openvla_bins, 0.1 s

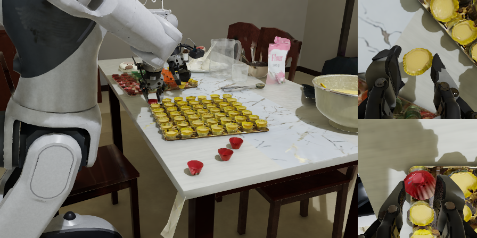R -103 -77 1319, -7 75 65, 97 -9 21, 38. L 13 -159 1403, 29 94 18, -52 31 -79, 36. Camera 450, 0 -93 -37

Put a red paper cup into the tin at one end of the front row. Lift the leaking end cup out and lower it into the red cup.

128 128 128 128 128 128 76 128 128 128 128 128 128 69
